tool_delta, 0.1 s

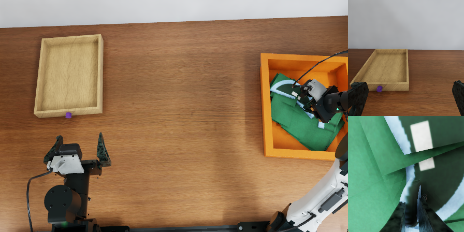R 406 857 366, -36 90 26, 72 9 69, 11. L -251 711 221, -5 8 100, 100 -3 6, 101. Camera 903, -2 93 37, 100 2 0

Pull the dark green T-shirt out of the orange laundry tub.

R513515465496486493489 L500500500
